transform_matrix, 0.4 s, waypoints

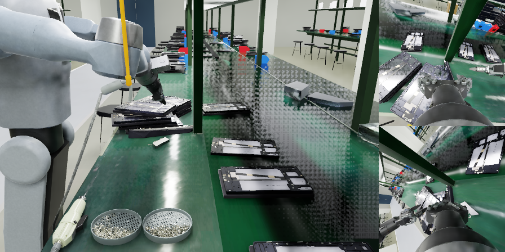R 388 250 152, 25 69 -68, 18 -72 -66, 0. L 337 386 158, 57 -8 -82, 8 -99 15, 103. Camera 467 -961 472, 1 95 -32, 100 -1 0
right matrix: 0.950 0.183 0.254 0.388 -0.044 -0.725 0.688 0.250 0.310 -0.664 -0.680 0.152; gripper: 0.000
left matrix: 0.816 0.079 0.573 0.337 0.151 -0.985 -0.079 0.386 0.558 0.151 -0.816 0.158; gripper: 0.103

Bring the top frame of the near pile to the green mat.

right matrix: 0.992 0.128 0.008 0.282 0.065 -0.562 0.825 0.325 0.110 -0.817 -0.566 0.141
left matrix: 0.793 -0.024 0.609 0.313 0.070 -0.989 -0.130 0.466 0.605 0.146 -0.783 0.142
